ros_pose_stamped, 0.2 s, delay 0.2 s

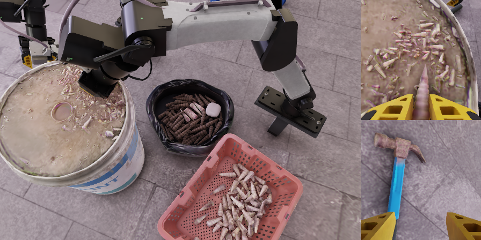R 357 -453 187, 50 9 -86, 80 -43 42, 47. L 363 -106 379, 15 -64 -75, -97 -24 2, 14. Camera 512 262 845, -36 -28 -89, -59 81 -1
right_pose: {position: {x: 0.3565, y: -0.4534, z: 0.1871}, orientation: {x: 0.810, y: 0.523, z: 0.245, w: 0.100}}
right_gripper: {position: 0.0474}
left_pose: {position: {x: 0.3633, y: -0.1062, z: 0.3793}, orientation: {x: 0.738, y: -0.576, z: 0.273, w: 0.223}}
left_gripper: {position: 0.0138}

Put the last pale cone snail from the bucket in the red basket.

right_pose: {position: {x: 0.3566, y: -0.4533, z: 0.1870}, orientation: {x: 0.811, y: 0.522, z: 0.245, w: 0.100}}
right_gripper: {position: 0.0479}
left_pose: {position: {x: 0.3440, y: -0.0713, z: 0.4381}, orientation: {x: 0.732, y: -0.568, z: 0.309, w: 0.214}}
left_gripper: {position: 0.0074}
